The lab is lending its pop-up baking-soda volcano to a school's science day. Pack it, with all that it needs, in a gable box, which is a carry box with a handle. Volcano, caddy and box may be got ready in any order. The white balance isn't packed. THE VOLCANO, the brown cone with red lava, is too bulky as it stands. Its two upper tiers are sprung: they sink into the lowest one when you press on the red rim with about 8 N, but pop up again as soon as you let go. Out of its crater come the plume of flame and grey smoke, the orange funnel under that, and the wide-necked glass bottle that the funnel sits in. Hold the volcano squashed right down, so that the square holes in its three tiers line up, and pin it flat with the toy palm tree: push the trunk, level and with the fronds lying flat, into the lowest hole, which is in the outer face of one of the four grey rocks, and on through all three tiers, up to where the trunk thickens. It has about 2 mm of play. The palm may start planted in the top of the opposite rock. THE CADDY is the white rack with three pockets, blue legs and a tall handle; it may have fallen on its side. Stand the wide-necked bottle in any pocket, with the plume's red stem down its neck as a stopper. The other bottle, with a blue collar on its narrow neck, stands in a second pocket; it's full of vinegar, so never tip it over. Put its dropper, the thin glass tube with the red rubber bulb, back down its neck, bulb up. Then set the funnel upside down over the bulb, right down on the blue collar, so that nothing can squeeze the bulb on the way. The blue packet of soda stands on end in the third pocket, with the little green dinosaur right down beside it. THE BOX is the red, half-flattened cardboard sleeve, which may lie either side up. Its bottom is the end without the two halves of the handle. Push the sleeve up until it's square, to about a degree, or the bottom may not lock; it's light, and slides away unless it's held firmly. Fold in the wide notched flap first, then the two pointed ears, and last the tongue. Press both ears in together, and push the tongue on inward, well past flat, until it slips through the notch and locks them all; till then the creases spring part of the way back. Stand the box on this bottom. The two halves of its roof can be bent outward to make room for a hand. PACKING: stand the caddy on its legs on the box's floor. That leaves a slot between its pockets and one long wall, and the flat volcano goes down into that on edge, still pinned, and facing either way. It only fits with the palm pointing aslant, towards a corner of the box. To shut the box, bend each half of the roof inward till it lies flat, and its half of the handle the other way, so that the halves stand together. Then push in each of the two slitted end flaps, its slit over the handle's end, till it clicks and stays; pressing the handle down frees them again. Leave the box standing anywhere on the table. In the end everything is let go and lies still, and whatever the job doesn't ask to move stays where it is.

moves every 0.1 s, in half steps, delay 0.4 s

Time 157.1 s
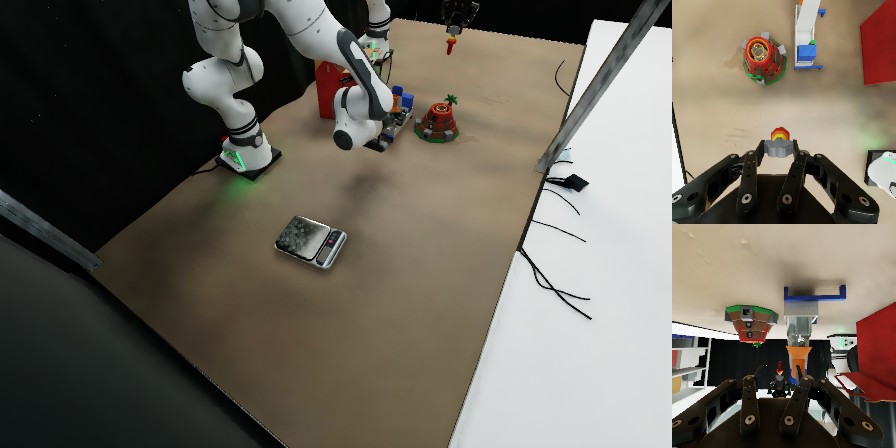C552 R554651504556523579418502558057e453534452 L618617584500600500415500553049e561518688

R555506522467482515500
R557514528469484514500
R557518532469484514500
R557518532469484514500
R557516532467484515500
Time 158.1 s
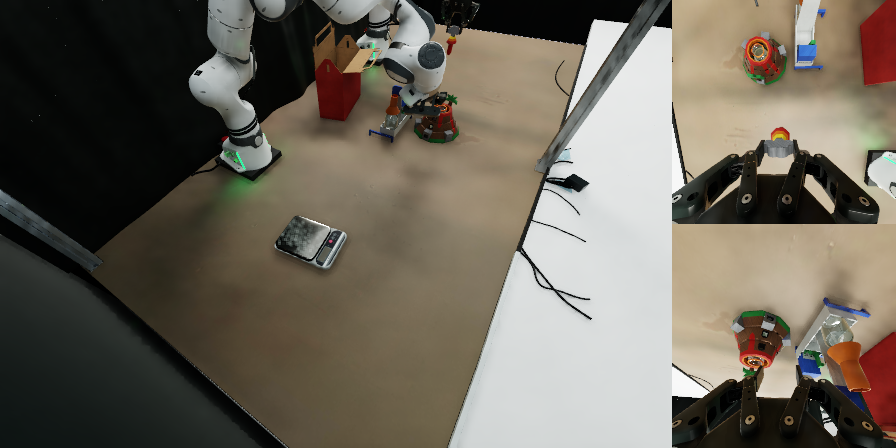C552 R583652513517578560404501526057e468541469 L618617584500600500415500553049e561518688

R526504515485492505500
R526504508484490503500
R534506521480492504500
R519504521489496504500
R513500506490496503500
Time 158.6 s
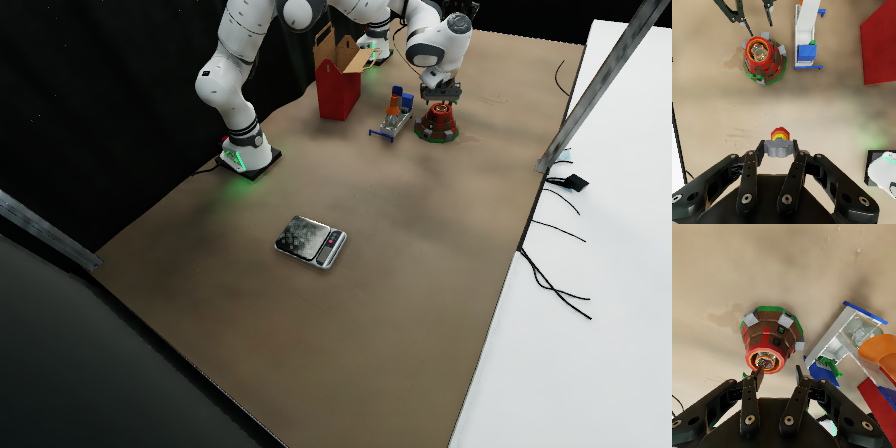C552 R594656520508590543401501515057e478551479 L618617584500600500415500553049e561518688

R515498500492496501500
R516500512490496501500
R514504517492496502500
R511500507494496502500
R509498503494498502500
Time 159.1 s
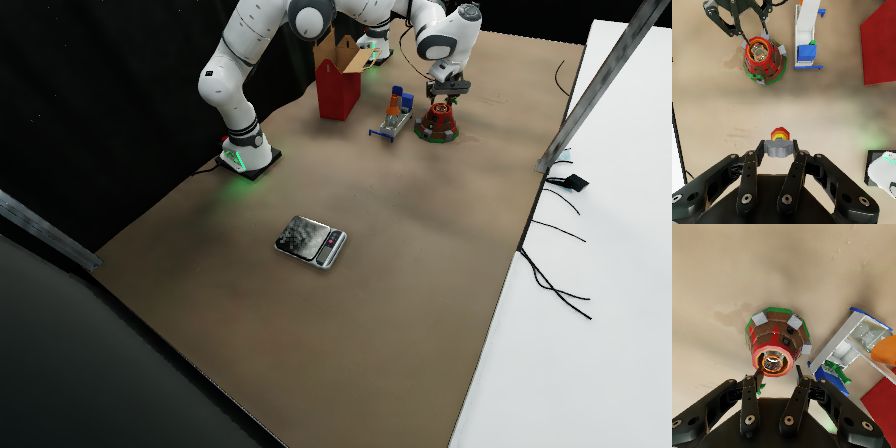C552 R600657522503595532400501509057e482558484 L618617584500600500415500553049e561518688

R509498508492496502500
R511500513492496502500
R507498508
hold
R497494499
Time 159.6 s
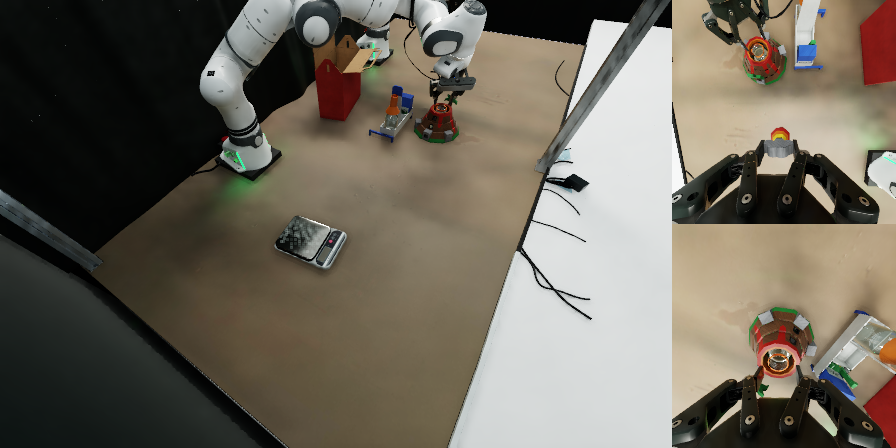C552 R602658523502596527400500506057e485563486 L618617584500600500415500553049e561518688

R496496501
R497498503
R499498503
hold
hold
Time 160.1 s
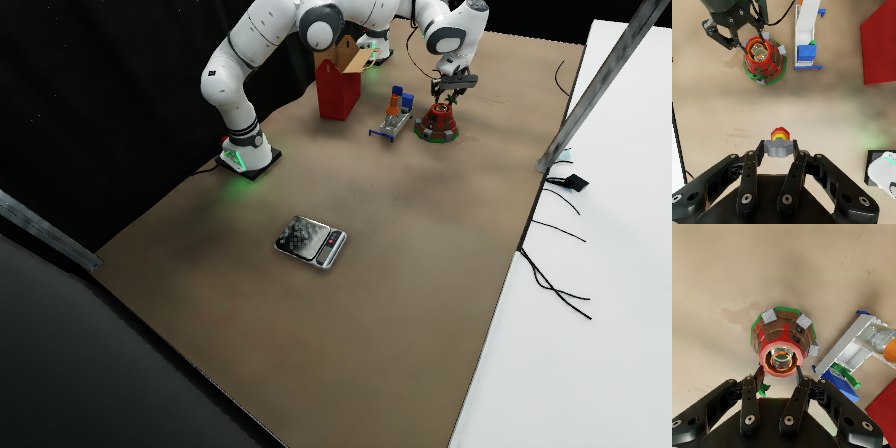C552 R604658525500597524400499504057e487567488 L618617584500600500415500553049e561518688

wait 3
R500514500
R501528502
R501534504
R503526503
R502516499
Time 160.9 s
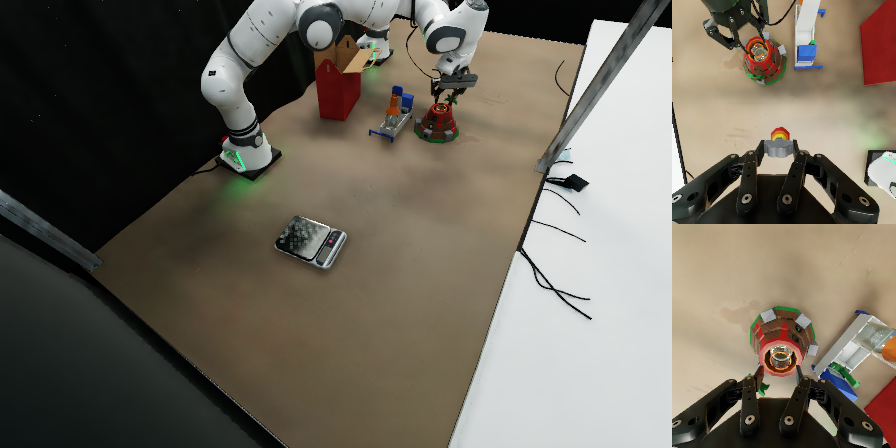C552 R604658525500597524400499504057e486567488 L618617584500600500415500553049e561518688

R502514499
R502512499
R503512501
R503514501
R503520501
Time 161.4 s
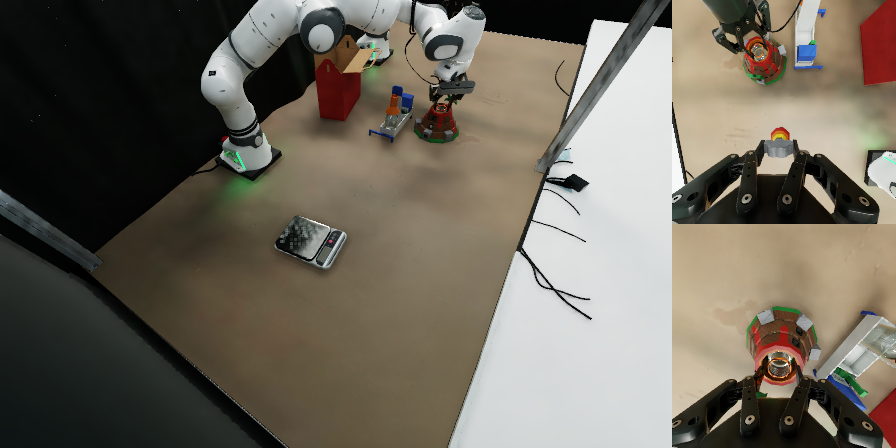C552 R603664525500597524400499504057e487569489 L618617584500600500415500553049e561518688

R503518501
R503510501
R503504501
R500504500499500498460
R500506500499500498460
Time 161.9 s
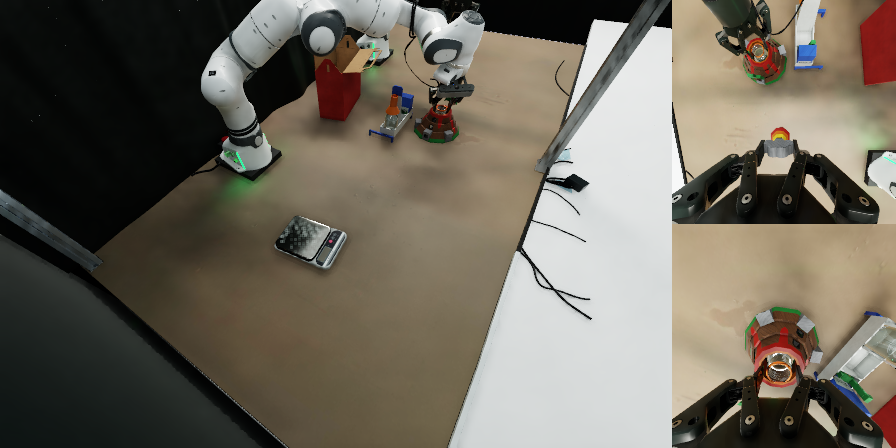C552 R603667525500597524400499504057e488570489 L618617584500600500415500553049e561518688

R498504501500500500460
R496502499501500502460
R497502499500500500460
R499502498500500500460
hold
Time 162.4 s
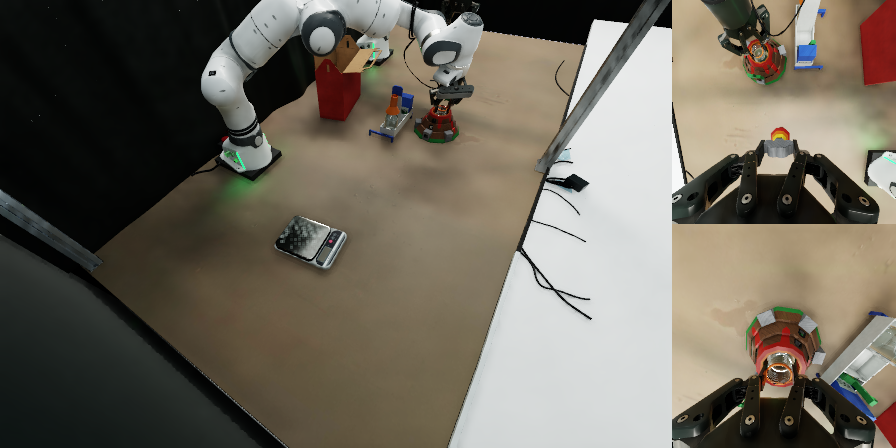C552 R604668525501597524400500504044e488570489 L618617584500600500415500553049e561518688

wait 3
R499474498
R499446498
R499424498
R500422500
R500430500
R500430500
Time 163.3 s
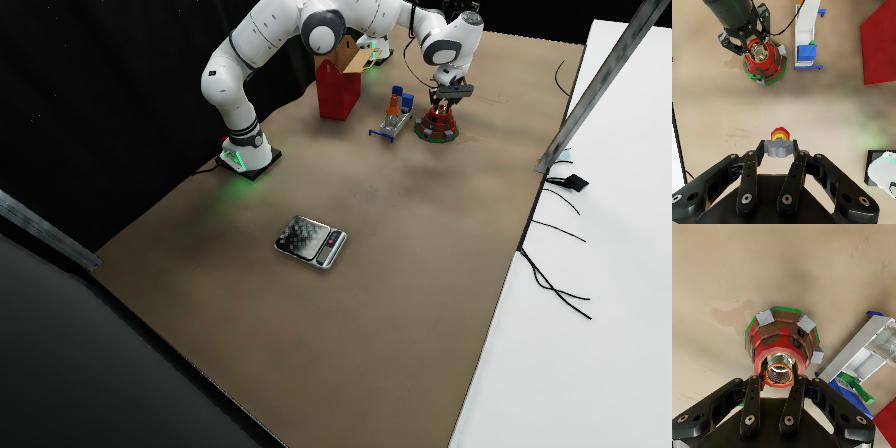C552 R604665525501597524400500504044e487569489 L618617584500600500415500553049e561518688

R498430501
R498432501
R494450500497490499490
R487464500495478497490
R484478501494468496490
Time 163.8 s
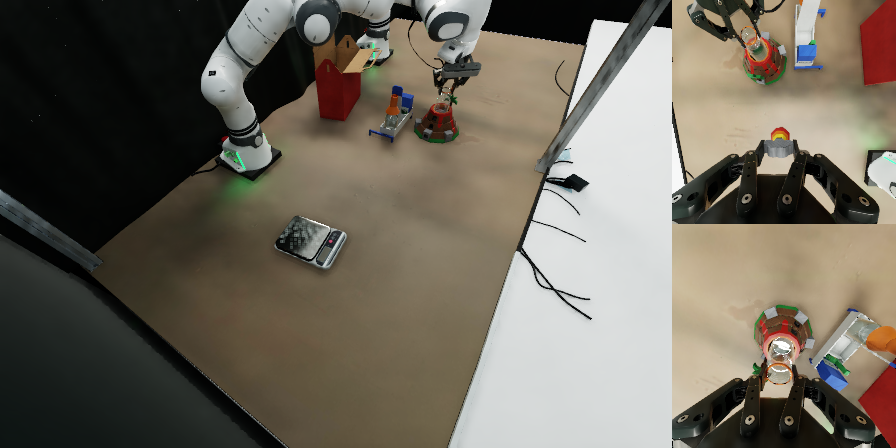C552 R604649525501597524400500504044e485564489 L618617584500600500415500553049e561518688

R482480502494464494490
R481482500494464494490
R479484500494464494490
R479486500494464496490
R479486499494464496490
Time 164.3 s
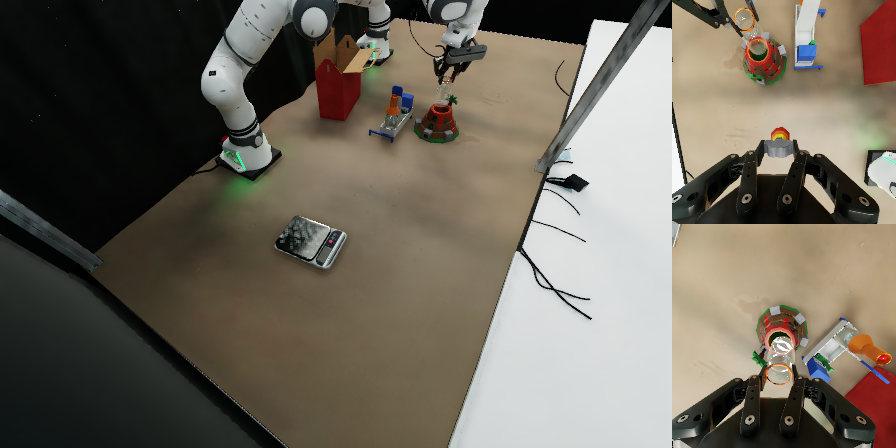C552 R601638526499598521401502485044e483560489 L618617584500600500415500553049e561518688

R479484500494464496490
R479484500495464497490
R477486501495462497490
R480486498495462497490
R479486499495464497490
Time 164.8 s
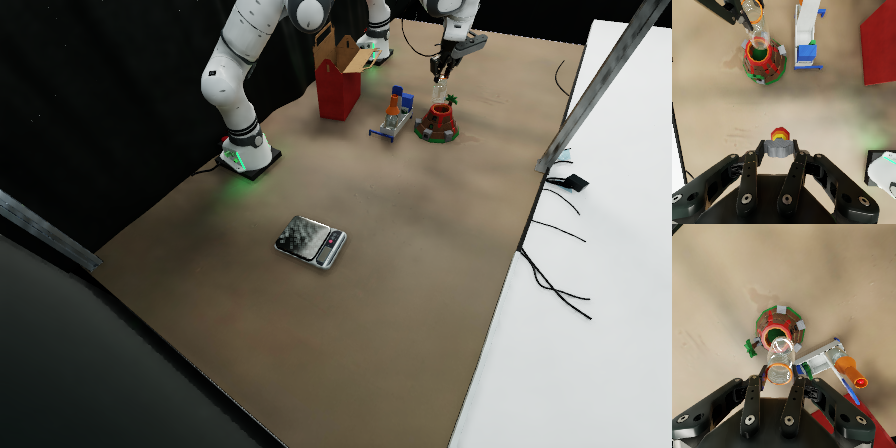C552 R596636526497599515412505452044e480555489 L618617584500600500415500553049e561518688

R479486500495464497490
R481492500495464497490
R481494500495462497490
R483498499496462499490
R483498499496464501490
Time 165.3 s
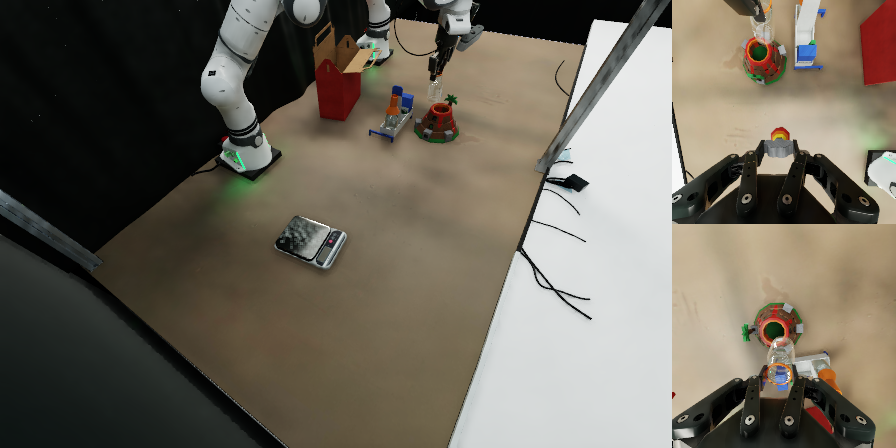C552 R590633526495599509435503424044e478551490 L618617584500600500415500553049e561518688

R485504499496464501490
R485506499496462501490
R485510500496462499490
R487508500496464499490
R487508500496464501490
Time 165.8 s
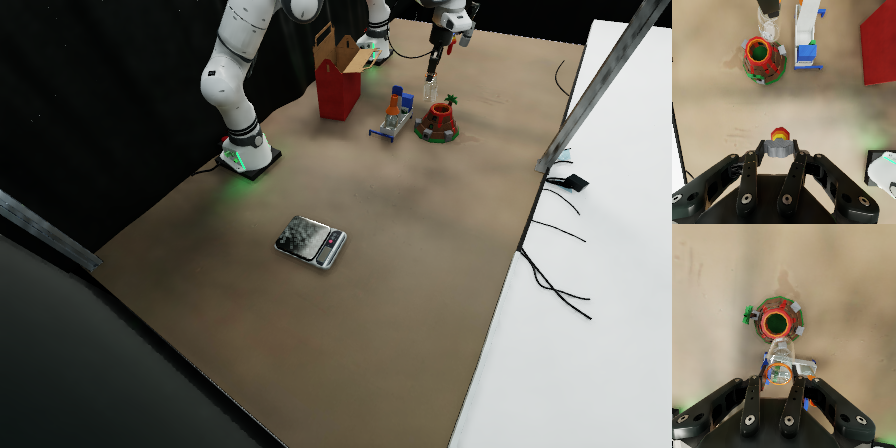C552 R586634526493600503465500406044e476549490 L618617584500600500415500553049e561518688

R485510499497464503490
R485510499497464503490
R487510500497462503490
R488508502497462503490
R487510500497464503490
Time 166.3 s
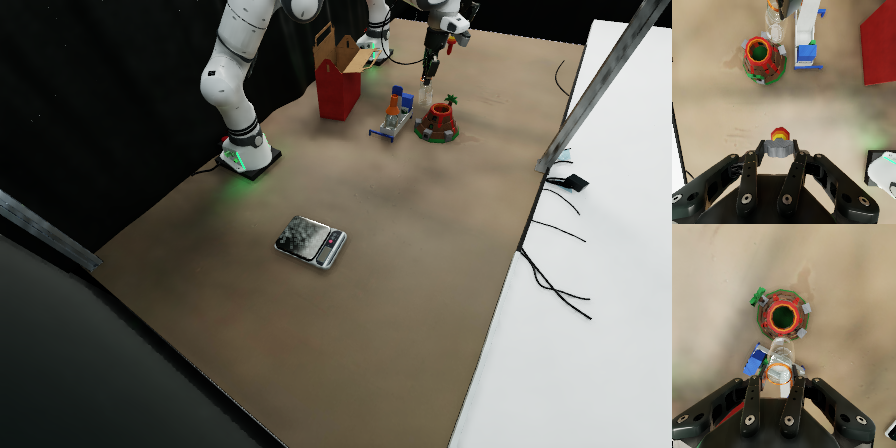C552 R582638527492600497497497400044e476549490 L618617584500600500415500553049e561518688

R487510498497464503490
R489510499497462503490
R489508499497464505490
R488508502498466507490
R489508499498468507490
